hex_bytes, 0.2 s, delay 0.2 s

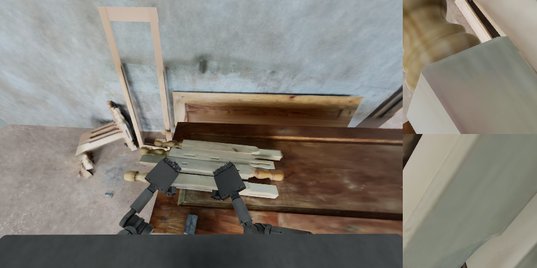R 147 784 330, 41 91 9, -39 27 -88, 77, tips -106 -35 153, -148 -117 155, -123 -135 156, -52 -80 42, -35 -101 42. L -204 780 367, -37 91 20, -12 -26 96, 77, tips -109 43 150, -144 128 149, -120 146 149, -47 84 40, -29 104 41. Base. Camera 846, 0 72 69, 100 0 0

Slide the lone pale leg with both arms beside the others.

8547E77388278137F788C80080080080080080080080080080080080080080080084681973D8067FC8008E080080080080080080080B7F4802800800800800800800800800800
